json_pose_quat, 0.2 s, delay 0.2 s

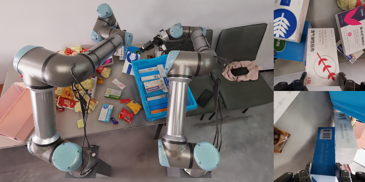R 767 -35 78, -25 87 -43, -54 24 81, 51. L 784 125 185, 36 -12 -92, 17 98 -6, 65. Camera -112 -16 993, 50 2 -87, 0 -100 -2
{"right": {"position": [0.767, -0.035, 0.078], "rotation": [0.052, -0.310, 0.785, 0.533], "gripper": 0.051}, "left": {"position": [0.784, 0.125, 0.185], "rotation": [0.189, 0.076, 0.978, -0.045], "gripper": 0.065}}

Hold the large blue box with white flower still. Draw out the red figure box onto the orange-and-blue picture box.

{"right": {"position": [0.767, -0.034, 0.078], "rotation": [0.052, -0.310, 0.786, 0.533], "gripper": 0.050}, "left": {"position": [0.783, 0.125, 0.190], "rotation": [0.189, 0.077, 0.978, -0.046], "gripper": 0.064}}
